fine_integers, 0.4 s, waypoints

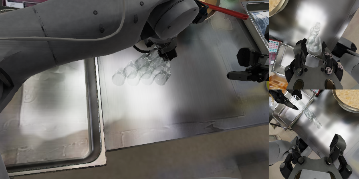R 411 -243 271, 44 64 -64, 70 -69 -21, 109. L 466 -47 243, 23 -39 -89, -88 -48 -2, 46. Camera 151 196 704, 37 -29 -88, -11 -96 26
41137,-24340,27083,-23159,-8405,-9450,10949,46598,-4721,24343,24497,-14576,6074,4639

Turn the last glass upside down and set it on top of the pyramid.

41329,-26860,27649,-23635,-9324,-10560,11030,48191,-5565,23887,25373,-14944,4404,4038
